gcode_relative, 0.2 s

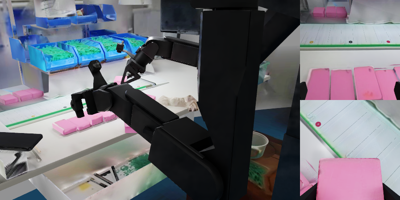R 580 -34 60, 44 45 -78, 72 -69 1, 67. L 439 214 80, 94 -4 -35, -3 -100 2, 99. Camera -278 641 405, 68 -64 -37, -68 -73 1

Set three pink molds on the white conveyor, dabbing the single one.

T1 G91 G1 X14.7 Y24.5 Z0.2 A0.3 B-0.1 C-2.5 S26.4
